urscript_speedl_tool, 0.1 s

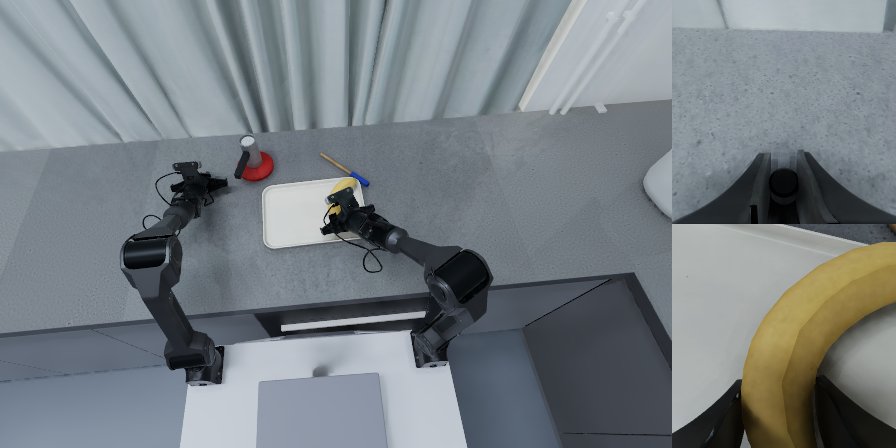R -3 882 534, -38 70 60, 87 4 49, 38. L -419 890 683, -11 51 85, 99 0 13, 15. Camera 917, -1 87 50, 100 1 0

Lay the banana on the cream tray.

speedl(in_tool([-0.006, -0.001, 0.005, -0.02, -0.06, 0.04]), a=5) # right
rq_move(255) # right
speedl(in_tool([0.000, 0.000, 0.000, 0.00, 0.00, 0.00]), a=5) # left
rq_move(255) # left
